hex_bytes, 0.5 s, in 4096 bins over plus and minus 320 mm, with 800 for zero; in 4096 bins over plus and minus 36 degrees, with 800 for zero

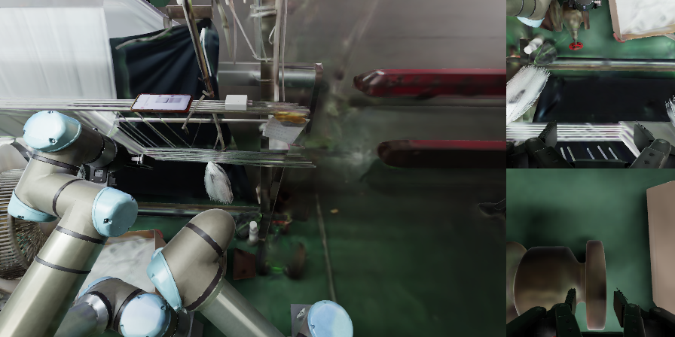R -349 1164 375, 0 96 26, -100 0 0, 46. L -365 543 462, 0 88 48, -100 -3 4, 88. Camera 1341, -2 77 63, 100 2 0

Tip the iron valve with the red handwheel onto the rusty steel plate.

80681080D7F87D97D076E800800800800800800000
